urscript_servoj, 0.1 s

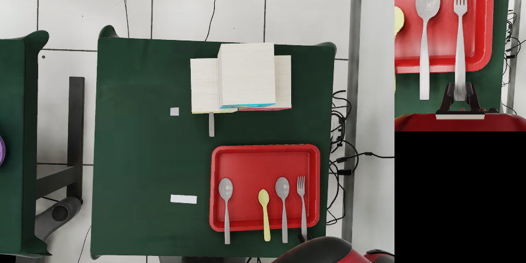R joints -36 -15 -21 95 -89 -30 152, 320 -307 47, 27 1 -96, 1 -100 0, 15. Camera 666 35 1050, -2 -1 -100, -1 -100 1
servoj([-0.6311, -0.2673, -0.3691, 1.6528, -1.5500, -0.5315, 2.6450])
rq_move(168)

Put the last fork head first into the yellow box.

servoj([-0.5896, -0.3080, -0.3966, 1.6789, -1.5736, -0.5466, 2.6919])
rq_move(255)
